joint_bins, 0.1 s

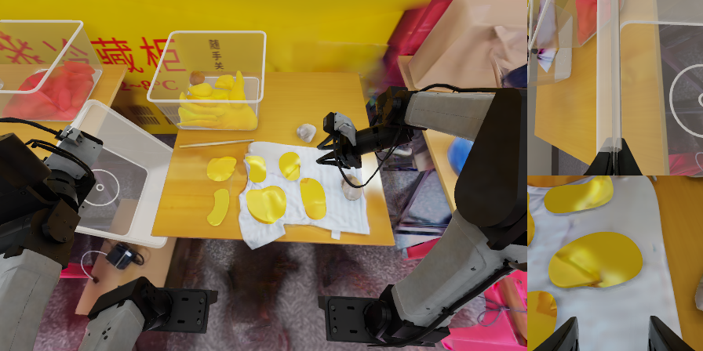R joints -5 117 75 -49 -51 -88, 370 -132 53, 6 78 -63, 99 -11 -4, 42. L joints 28 49 31 -11 -20 59, 238 420 181, 56 69 -46, -2 -55 -83, 3. Camera 58 -4 547, 44 4 -90, 4 -100 -2

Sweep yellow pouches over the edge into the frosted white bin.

128 128 128 127 128 127 109 128 128 128 128 128 128 0
